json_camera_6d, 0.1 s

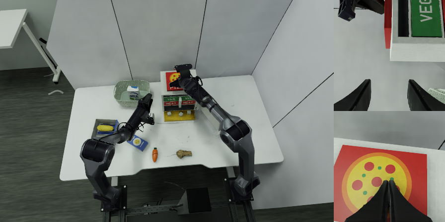R 73 -170 1018, -17 -33 93, 97 -21 10, 0. L -88 -65 987, 45 -78 42, 1 48 88, 41. Camera 1038, -2 -48 -88
{"right": {"position": [0.073, -0.170, 1.018], "rotation": [-0.160, -0.921, -0.355, 0.973, -0.207, 0.099], "gripper": 0.000}, "left": {"position": [-0.088, -0.065, 0.987], "rotation": [0.891, 0.393, -0.227, 0.012, 0.480, 0.877], "gripper": 0.041}}

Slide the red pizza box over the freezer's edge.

{"right": {"position": [0.063, -0.165, 1.023], "rotation": [-0.167, -0.927, -0.336, 0.974, -0.208, 0.088], "gripper": 0.000}, "left": {"position": [-0.088, -0.065, 0.988], "rotation": [0.892, 0.392, -0.225, 0.011, 0.480, 0.877], "gripper": 0.040}}
